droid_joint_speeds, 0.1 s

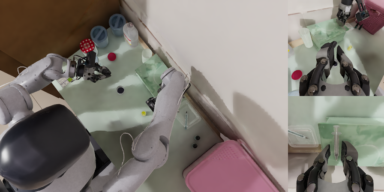R joints 10 -97 -45 -35 -128 -32 -69, 513 -44 142, -10 0 -100, 0 100 0, 25. L joints 115 -66 -103 -129 45 -34 -28, 349 179 253, 70 -67 -25, -64 -74 19, 0. Camera 291 -147 1471, 10 12 -99, 78 -63 0

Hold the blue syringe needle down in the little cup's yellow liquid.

[0.25, 0.38, -0.03, -0.61, -0.15, 0.41, 0.26, 0.78, 0.00, 0.00, 0.00, 0.00, 0.00, 0.00, 0.00, 1.00]
